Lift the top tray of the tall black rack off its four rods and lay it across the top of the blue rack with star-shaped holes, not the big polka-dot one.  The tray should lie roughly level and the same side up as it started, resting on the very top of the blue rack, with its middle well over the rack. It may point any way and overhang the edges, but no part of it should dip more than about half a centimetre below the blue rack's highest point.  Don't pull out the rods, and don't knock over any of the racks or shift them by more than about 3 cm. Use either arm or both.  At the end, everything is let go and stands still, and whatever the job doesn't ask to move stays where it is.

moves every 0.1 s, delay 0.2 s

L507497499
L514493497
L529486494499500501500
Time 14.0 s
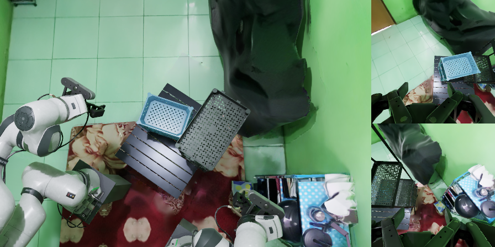C578 R561762233528587540584498446089e469714113 L408764329527588540584499446089e345714192

L544478491497500501500
L561471488495500501493
L571468485493500502493
L577467484492500503487
L580468484491500504492
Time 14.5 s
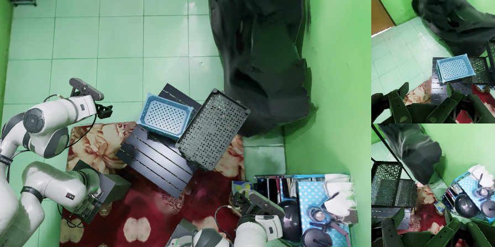C578 R561762233528587540584498446089e469714113 L419759326526588541584501445085e346711194

L582470484490500504484
L583471485489500504491
L584474485488501504484
L585475484488501504491
L586477484489500504485
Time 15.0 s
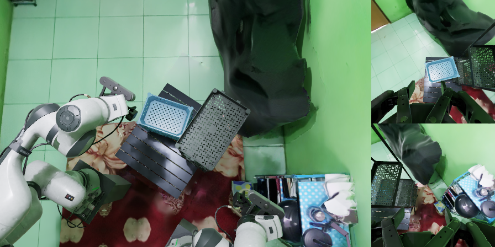C578 R561762233528587540584498446089e469714113 L447748320522591535583501445063e354699206

L587479484489500504493
L586482484490500504491
L584484487491499504500
L577487491492499504500
L571490493494499504500
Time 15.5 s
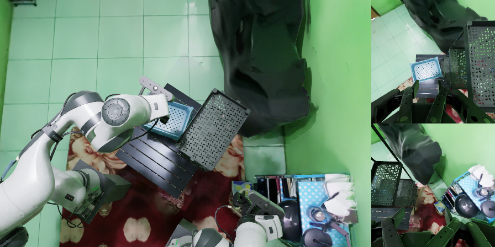C578 R561762233528587540584498446089e469714113 L477741313519595525582498443046e368690224

L560492496495499503500
L551494497496498502500
L538494499497498502500
L528494500498498502500
L516494500
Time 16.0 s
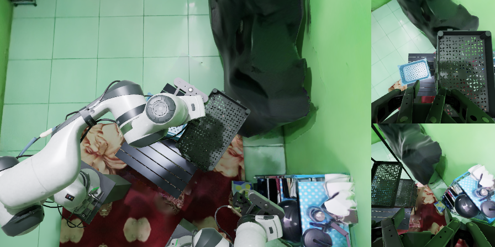C578 R561762233528587540584498446089e469714113 L500739309517597519582497443044e382687241

L508494501
L503495500
L500495500
L499496500
L499496500
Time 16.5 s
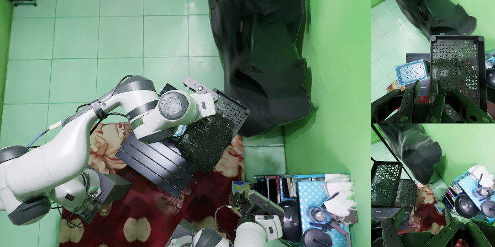C578 R561762233528587540584498446089e469714113 L506739309517597518582496443044e386688248

L499497500
L500497500
L500498500
hold
hold
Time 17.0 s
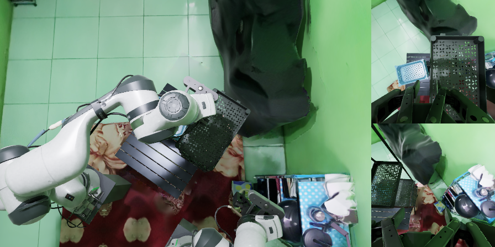C578 R561762233528587540584498446089e469714113 L506739309516597518582497443044e386688248

hold
hold
hold
hold
hold
hold
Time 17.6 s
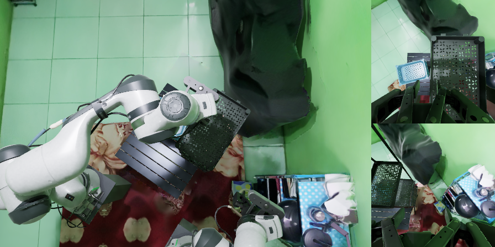C578 R561762233528587540584498446089e469714113 L506738309515597518583498444044e387688249

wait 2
L502507500
L504515501
L505525502
L505534502
L505536503501499499494
L505534502502499498494
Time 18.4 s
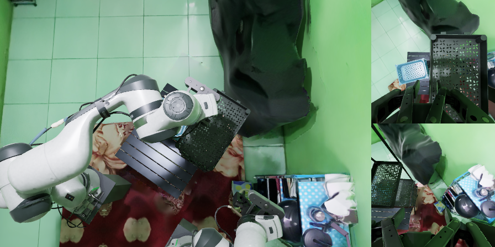C578 R561762233528587540584498446089e469714113 L506741309514598517583498444044e387688250

L503527502502500497494
L502521501502500497500
L501513501502500497462
L501508501502500497463
L501505501502500497467
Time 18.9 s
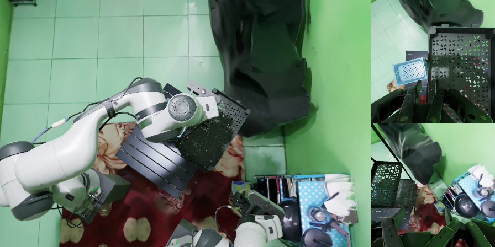C578 R561762233528587540584498446089e469714113 L508751309513598516583498444035e388688251

L501504501502500497477
L500503501502500497487
L500503501502500497495
L499504500502500498495
L499504500502500498495
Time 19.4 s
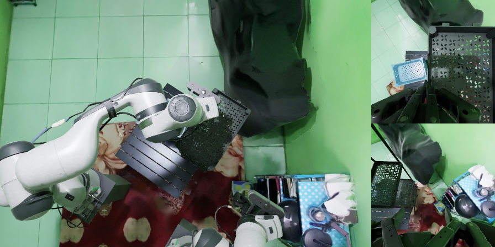C578 R561762233528587540584498446089e469714113 L508752309514598517583498444005e388688251

L499504500
L499504500
L499504500
L499504500
L498498500
L497492500
L497484500
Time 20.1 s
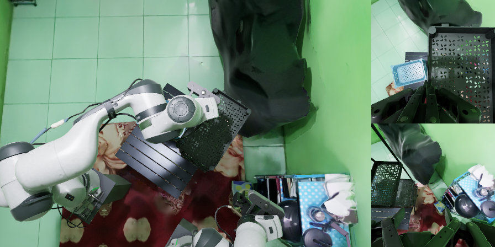C578 R561762233528587540584498446089e469714113 L508752309515597518583498444005e388688250

L497476500
L497466500
L497457499
L496458499
L496462499
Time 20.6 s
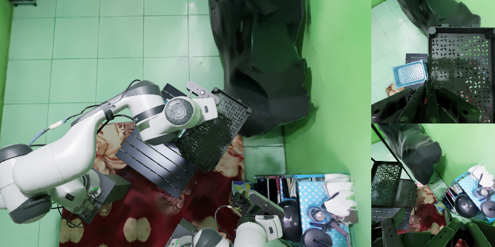C578 R561762233528587540584498446089e469714113 L508748309516597520583497444005e387688249

L496473499
L497482499498500502495
L497488499498501502495
L497490499498501502495
L497490499498501502495
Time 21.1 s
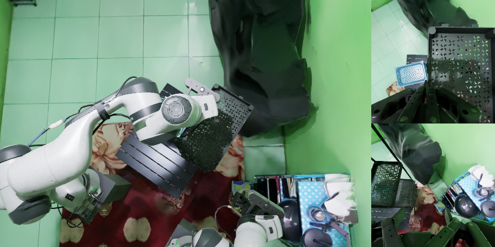C578 R561762233528587540584498446089e469714113 L508740309517596521583497445005e387688248

L497490499498501502495
L497490499498501502495
L498491500
L500494500
L502498501
L503501501
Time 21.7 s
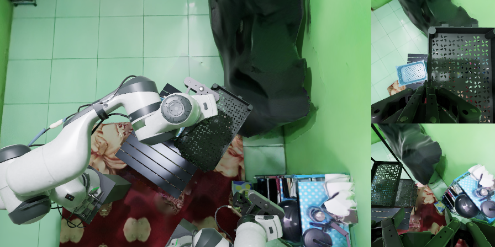C578 R561762233528587540584498446089e469714113 L507738309516597520584498445005e387688248

L503503501
L502503500
L502502500
L501502500
L501502500
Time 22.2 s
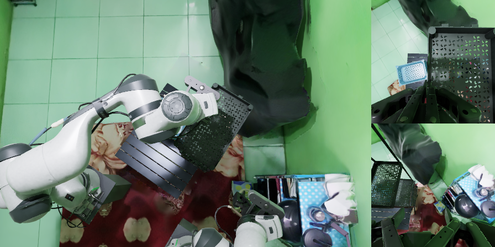C578 R561762233528587540584498446089e469714113 L507737309515597519583498445005e387688249

L501502501
L501502501
L501502500
L495502504
L489501508
L474501517
L462500522
L445500528
L432500532
L426501533500499500495
L425502532
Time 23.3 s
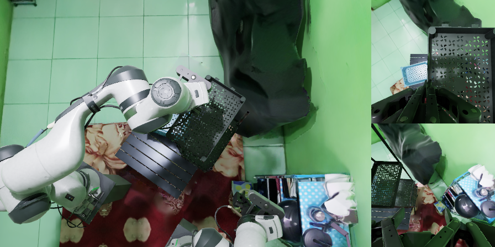C578 R561762233528587540584498446089e469714113 L498736318515597518583498444005e384687248

L432506527500499501495
L439510523
L447520518
L453529516
L459542514
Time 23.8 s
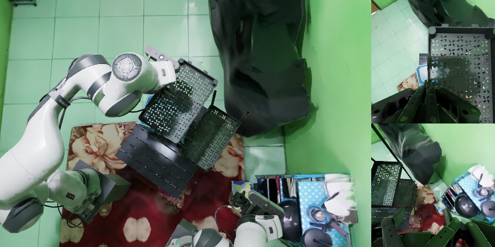C578 R561762233528587540584498446089e469714113 L474735333513597519583500445005e377687241

L465552514501501499495
L471566512
L474575510
L478583507
L481586504
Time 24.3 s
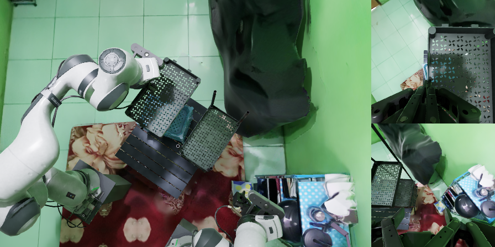C578 R561762233528587540584498446089e469714113 L461749340510598517583501444005e374687239

L484587502502499498495
L488588501502499498495
L491589500
L494589500
L496589500
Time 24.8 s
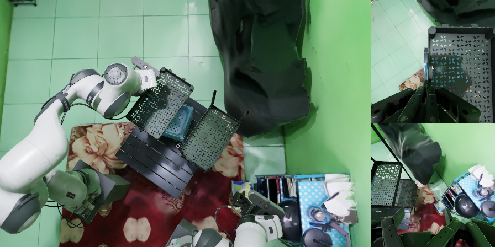C578 R561762233528587540584498446089e469714113 L455780342510598517583501444005e375687241

L497589500
L497585501
L498581501
L499571500502498499495
L499563500502498498495
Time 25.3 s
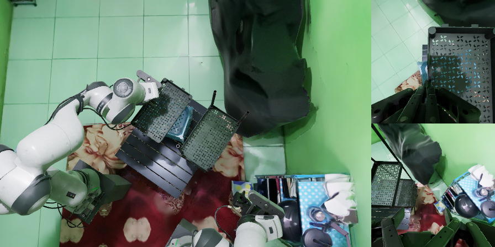C578 R561762233528587540584498446089e469714113 L454811342511598517582501443005e381687253

L500551499502498498495
L500542499501498497495
L500531498501498497495
L500522499501498497495
L500515499502498497495
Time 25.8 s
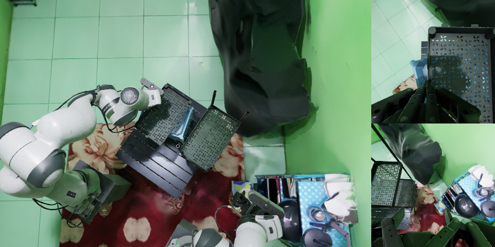C578 R561762233528587540584498446089e469714113 L454832342510598517582502443005e387691269

L501511500502498497495
L501506499502498497495
L501504497501498498495
L501503497501498498531
L501503497501498498531
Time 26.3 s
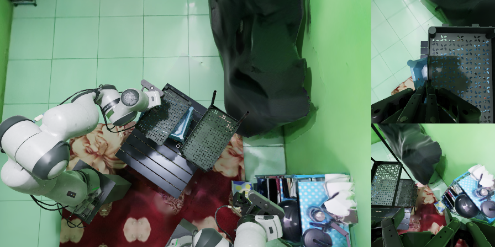C578 R561762233528587540584498446089e469714113 L454838343510598517582501443005e389693274

L501503497501498498529
L501502496501498498519
L502502496501498498510
L502502496
L502502497
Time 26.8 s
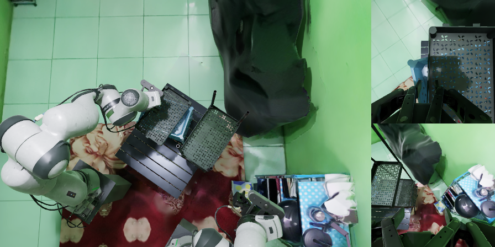C578 R561762233528587540584498446089e469714113 L454838343510598518582502443036e389693274

L502502497
L501502497
L502502497
L502502497
L502502497
L502494497501499498506
L502487496501499498506
L501471495501499498526
L499457493501499498522
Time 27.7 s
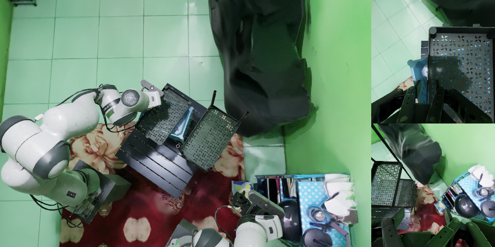C578 R561762233528587540584498446089e469714113 L454838343510598518583502444040e389693273

L494445490500500499540
L488439487500500501531
L485442485500500501524
L484448483500500501515
L485462483500501501505
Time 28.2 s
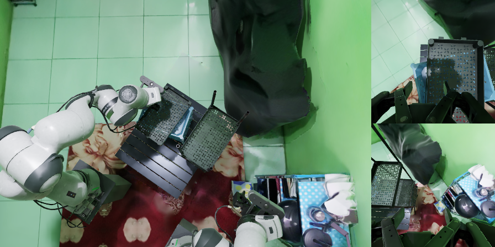C578 R561762233528587540584498446089e469714113 L456822343513597519584500445084e385689263

L486474482
L488487483
L489495485
L490499486
L491501487
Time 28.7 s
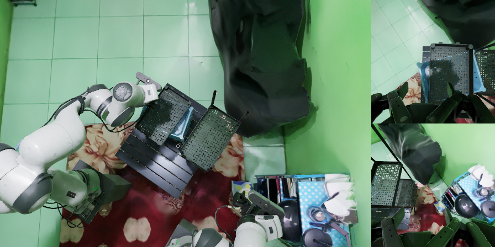C578 R561762233528587540584498446089e469714113 L454811342512597520583501445089e381687252

L491501488
L492500488
L492500488
L492500488
L492500488
L492500488
L493499489
L494499492
L496498496
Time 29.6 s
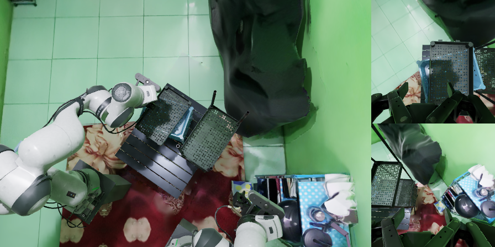C578 R561762233528587540584498446089e469714113 L453812340512598518583500444089e381687251

L498499499
hold
L500501502
L500501502
L500501503
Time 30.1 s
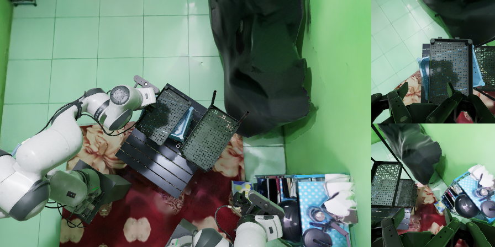C578 R561762233528587540584498446089e469714113 L452811338512598519583500444089e380687248

L500501503
L500501503
L500501503
L500501503
L500501503
L501501502
L501501502
L502501501
L502501501
L502501501
L502501501
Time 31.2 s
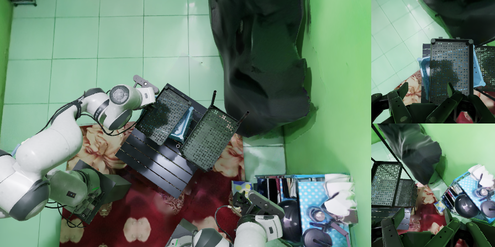C578 R561762233528587540584498446089e469714113 L452811338512598519583501444089e380687248

L502501501
L502501501
L502501501
L502501501
L502501502
